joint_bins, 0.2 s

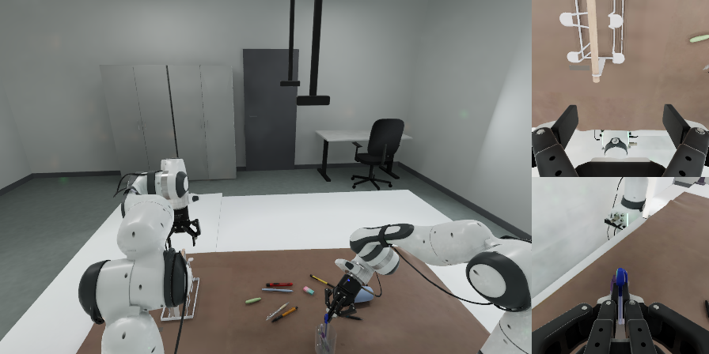R joints 29 -7 -11 -139 55 102 -137, 302 -95 160, -51 68 -53, 79 62 4, 7. L joints -4 -2 3 -93 -2 84 0, 513 436 337, -15 -3 -99, 5 -100 3, 88. Camera -411 180 976, 93 -7 -36, -7 -100 0

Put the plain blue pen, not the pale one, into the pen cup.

128 131 128 127 129 130 125 0 128 128 128 128 128 128 128 254
